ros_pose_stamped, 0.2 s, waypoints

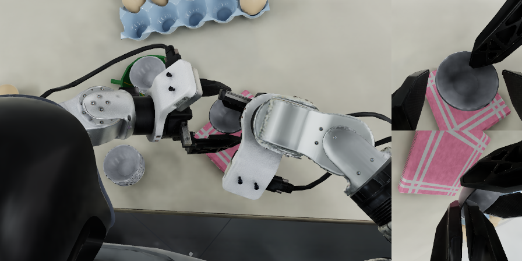R 264 -70 79, 40 42 -81, 14 85 51, 4. L 266 -44 81, 27 -82 -51, -94 -33 3, 72. Camera -17 -195 727, 36 27 -89, 12 -96 -24
right_pose: {position: {x: 0.2644, y: -0.0698, z: 0.0788}, orientation: {x: 0.122, y: 0.944, z: 0.246, w: 0.181}}
right_gripper: {position: 0.0038}
left_pose: {position: {x: 0.2665, y: -0.0437, z: 0.0811}, orientation: {x: 0.714, y: -0.497, z: 0.393, w: 0.298}}
left_gripper: {position: 0.0719}

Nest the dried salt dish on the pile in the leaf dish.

right_pose: {position: {x: 0.2648, y: -0.0698, z: 0.0804}, orientation: {x: 0.123, y: 0.944, z: 0.246, w: 0.181}}
right_gripper: {position: 0.0000}
left_pose: {position: {x: 0.2674, y: -0.0463, z: 0.0828}, orientation: {x: 0.710, y: -0.500, z: 0.399, w: 0.295}}
left_gripper: {position: 0.0725}
